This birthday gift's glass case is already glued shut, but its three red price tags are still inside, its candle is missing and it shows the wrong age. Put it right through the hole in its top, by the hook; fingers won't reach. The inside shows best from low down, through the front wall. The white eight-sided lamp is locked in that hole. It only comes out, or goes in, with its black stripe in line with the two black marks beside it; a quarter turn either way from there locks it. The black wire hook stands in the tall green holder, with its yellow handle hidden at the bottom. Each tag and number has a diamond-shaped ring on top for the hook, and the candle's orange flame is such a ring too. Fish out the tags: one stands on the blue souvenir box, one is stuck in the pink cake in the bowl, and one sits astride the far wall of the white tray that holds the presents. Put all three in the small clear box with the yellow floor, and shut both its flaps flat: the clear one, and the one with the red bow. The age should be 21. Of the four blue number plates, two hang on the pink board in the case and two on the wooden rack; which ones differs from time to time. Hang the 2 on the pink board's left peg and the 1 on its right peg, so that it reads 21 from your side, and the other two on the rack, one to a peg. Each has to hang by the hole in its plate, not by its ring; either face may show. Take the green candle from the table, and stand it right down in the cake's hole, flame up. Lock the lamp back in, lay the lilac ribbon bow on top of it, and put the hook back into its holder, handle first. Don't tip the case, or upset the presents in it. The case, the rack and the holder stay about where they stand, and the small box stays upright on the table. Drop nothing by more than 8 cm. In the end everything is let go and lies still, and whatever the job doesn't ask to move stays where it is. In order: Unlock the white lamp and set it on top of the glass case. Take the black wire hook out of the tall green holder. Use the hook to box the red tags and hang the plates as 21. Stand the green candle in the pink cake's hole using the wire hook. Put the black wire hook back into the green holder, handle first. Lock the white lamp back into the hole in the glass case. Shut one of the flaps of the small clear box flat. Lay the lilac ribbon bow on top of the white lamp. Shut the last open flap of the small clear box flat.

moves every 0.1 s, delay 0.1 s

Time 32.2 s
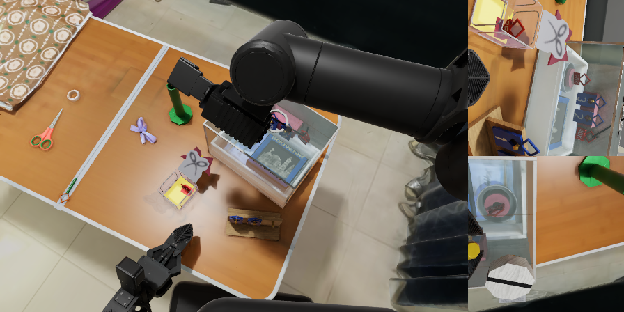C568 R509650343512584553554450567016e566576281 L473693283549536579587487452000e397619181

R501490509487500510490e498483498
R504488509487500513490e506481497
R508485511490500513490
R510487509491500515490
R508488507491500517490
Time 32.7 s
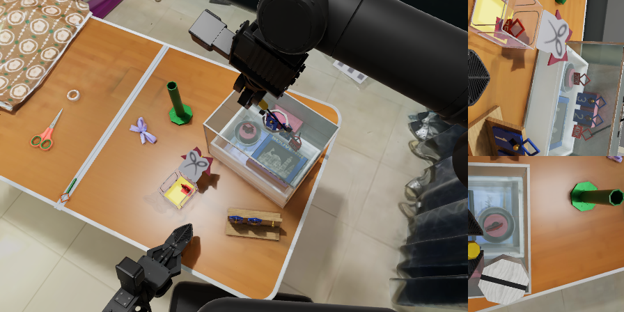C568 R510646346493595532560479577016e569571280 L473693283549536579587487452000e397619181

R510487505494500518490e534491491
R510485504498500518490e541494488
R517483502502501517490
R515483498504501518490
R513485492506501518490
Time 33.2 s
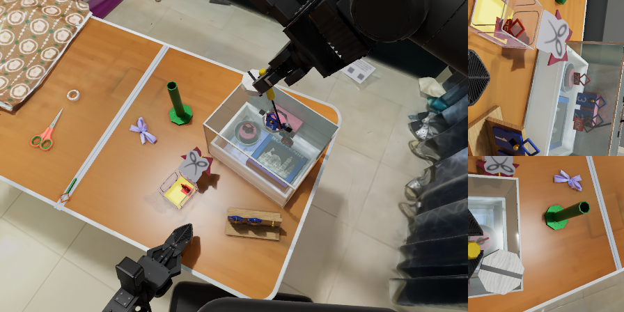C568 R515638349462589526563504578016e589570274 L473693283549536579587487452000e397619181

R513487489509501517490
R511489484511501515490
R511491482513501512490
R505491482513500509490
R500490484511500506490
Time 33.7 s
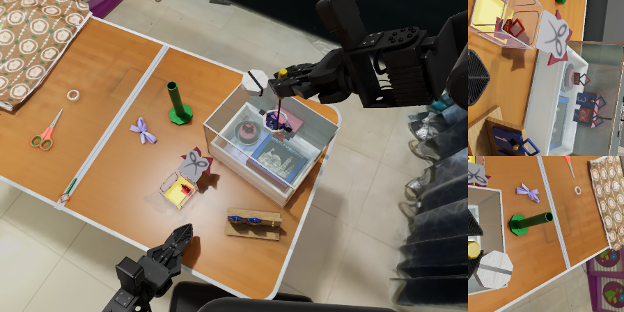C568 R521630343441569543563505578016e614580259 L473693283549536579587487452000e397619181

R496480490507500503490
R495471496504500501490e502500498
R496458500e497493504
R496452500
R498451503
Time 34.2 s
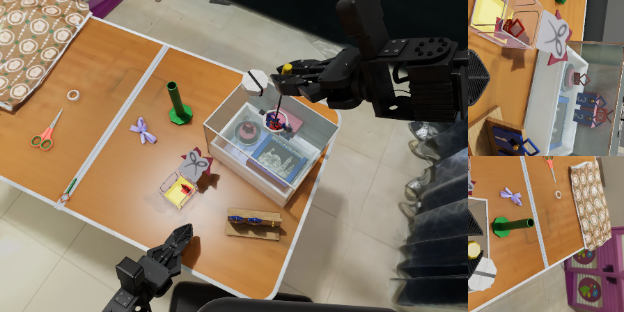C568 R520617339439563548563501578016e619580254 L473693283549536579587487452000e397619181

R497451503501500501490
R489463498499499503490
R482472496498499504490
R473488490496498505490
R467495488495498507490e489508514
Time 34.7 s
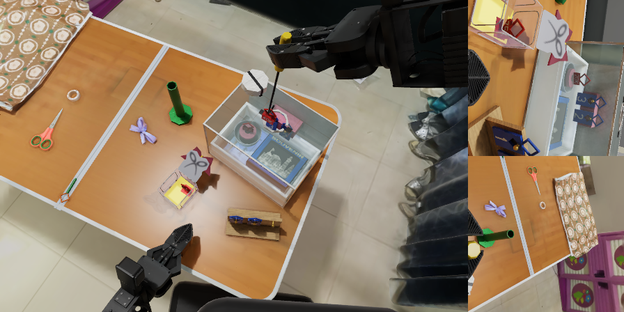C568 R515600337436561546562506579016e615573257 L473693283549536579587487452000e397619181

R463502486494498507490e488513515
R460506484492497508490
R459510483493497507490
R460515484494498506490
R459526481496498504490
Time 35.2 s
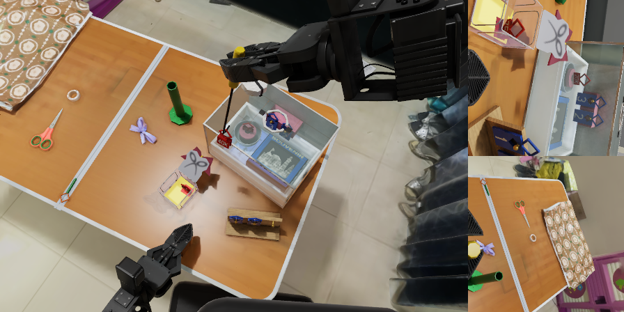C568 R496601329427557537557522579016e609578264 L473693283549536579587487452000e397619181

R459533480497499503490
R460540478498498501490
R461542478e480535513
R466541479e481536510
R470538480
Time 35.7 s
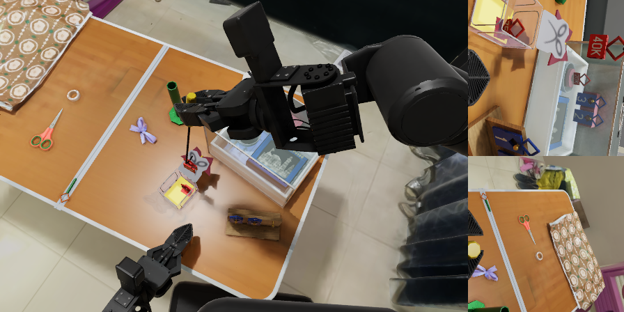C568 R477618320425557535556525579016e601589269 L473693283549536579587487452000e397619181

R480534485
R487531487
R493522492
R495515494
R497507497
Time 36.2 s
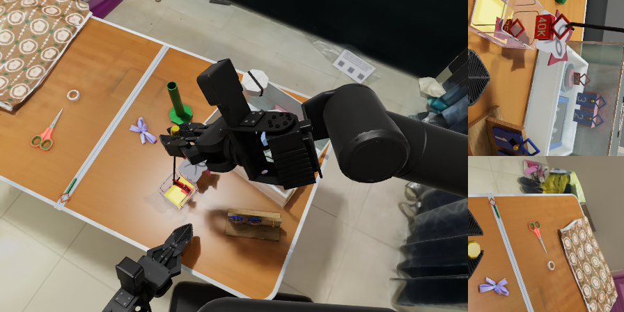C568 R470632315425557534555525579016e597600270 L473693283549536579587487452000e397619181

R498503498
R498500498
R498500498
hold
hold
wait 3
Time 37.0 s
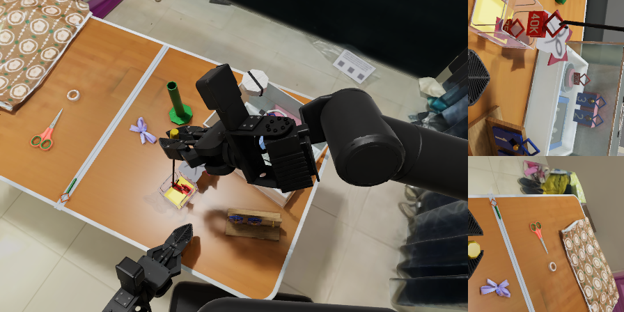C568 R469633314425556534555526579016e597601270 L473693283549536579587487452000e397619181

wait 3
R500502500
R500504500
R501511500
R501517500
R502524500
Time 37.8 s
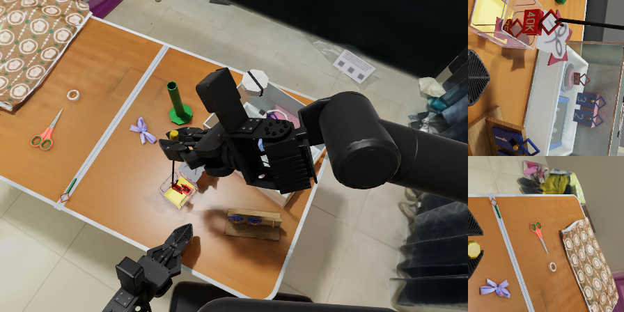C568 R469636314424556534555526580016e597603269 L473693283549536579587487452000e397619181

R502527500
R503525500
R503522501
R502515502e500513495
R502510501e500510496
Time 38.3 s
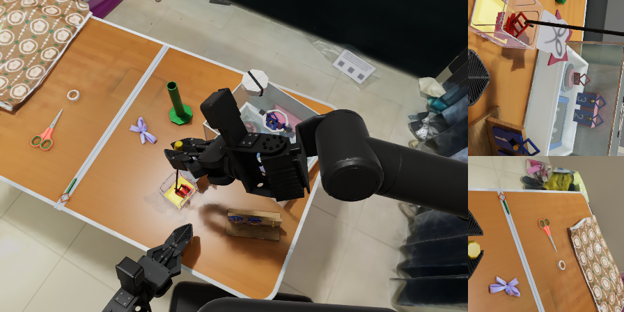C568 R470647314424556534555526580016e597608267 L473693283549536579587487452000e397619181

R501508501
R501509501
R501512501
R501512501
R498509497
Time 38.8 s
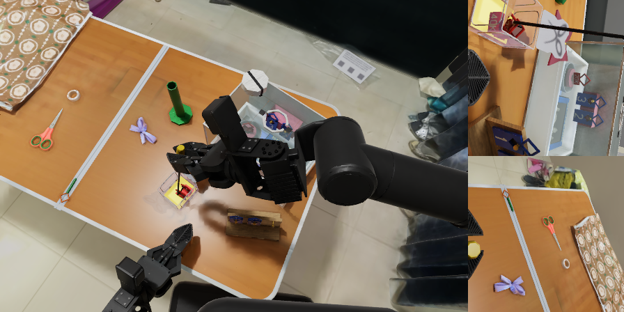C568 R470651314424556534555526580016e597612266 L473693283549536579587487452000e397619181

R495505492
R493502489
R492501488
R495501493
R498501497
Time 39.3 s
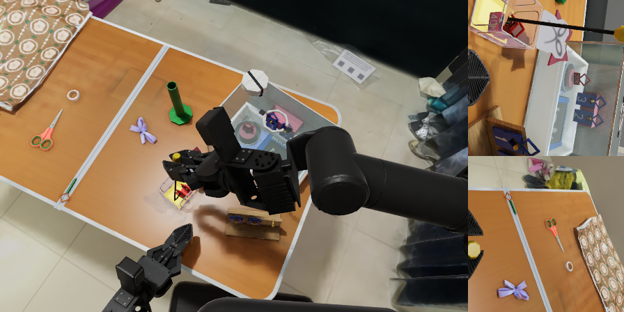C568 R467653310425556534555526579016e596614266 L473693283549536579587487452000e397619181

R500493500
R500485500
R500475502e499495503
R501470503e499493504
R502463506
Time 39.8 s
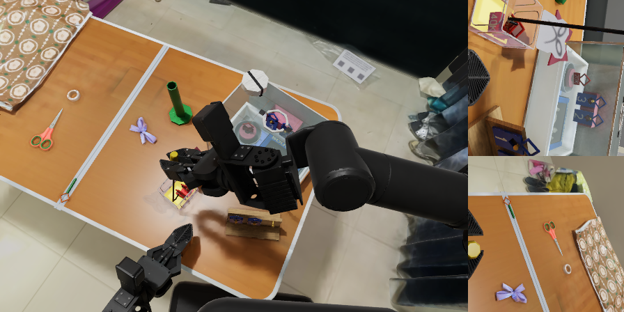C568 R467647310425557533555526579016e595612267 L473693283549536579587487452000e397619181

R504458509
R505464511
R505473510
R503487506
R502494505
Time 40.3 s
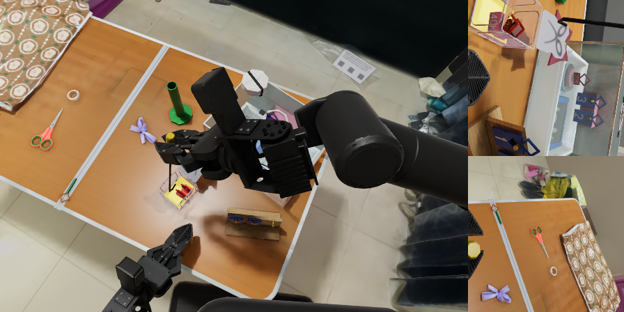C568 R468632312424556533555527579016e595605270 L473693283549536579587487452000e397619181

R501499502
R501500502e499504499
R501500502e499504499
hold
R501500502
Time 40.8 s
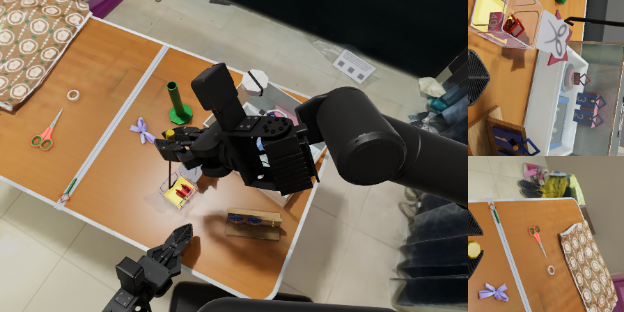C568 R468631312424556533555526580016e595605270 L473693283549536579587487452000e397619181

R501500502
hold
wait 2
R505494502501501499490 L506499496495502496500
R510488503502501498490 L511498492490503493500
R519475507506502495490 L515495490489504491500
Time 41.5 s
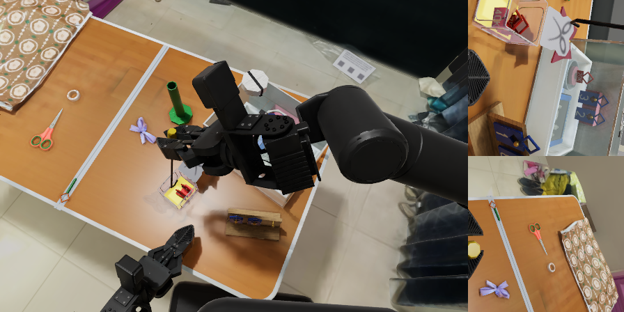C568 R470630313425557534556525579016e595603270 L474693282551539577586481452000e396619182

R526466510508502492490 L516495488488504490500
R528461511509502492490 L516495487487504490500
R528461512510503492490 L517494487488504490500
R532468514509502493490 L516494487488504490500
R535472517507502494490e513482493 L516495487487504490500
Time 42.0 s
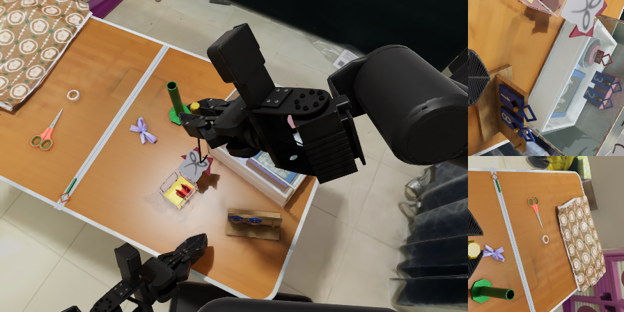C568 R483615318435561545561507579016e600591269 L483691276564543563576454455000e392616185

R544485524504502497490e518495487 L516495488487504490500e496499506
R548493528 L516495489488504490500e498502505
R554501531 L514494492490503491500
R553501530 L514495492490503492500
R548502528 L508496496495502495500
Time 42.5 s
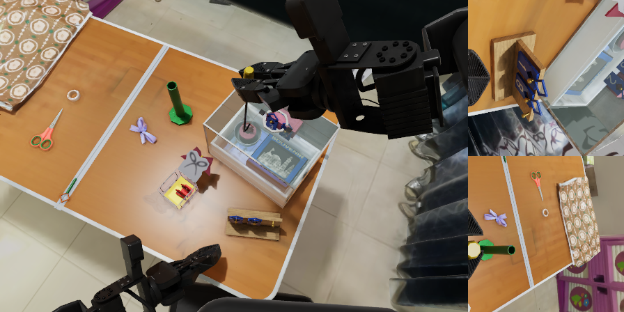C568 R505610331437561548561500579016e610588263 L491690269576543549563431464000e390615189

R544503525 L503497500
R527520514
R514535507e504525491
R501545501e500529495
R496543502
